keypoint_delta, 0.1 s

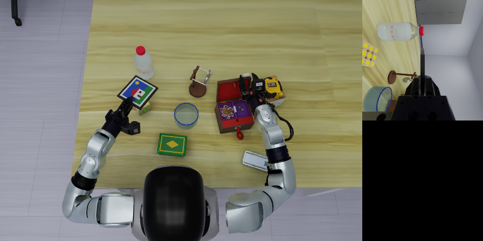R 226 810 454, -17 17 97, -98 0 -17, 36. L -139 783 356, 41 17 89, 8 -98 16, 6. Camera 975, 1 94 35, 100 -2 0

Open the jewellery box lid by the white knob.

R500499499503500500494500498 L500500500500506499501494501
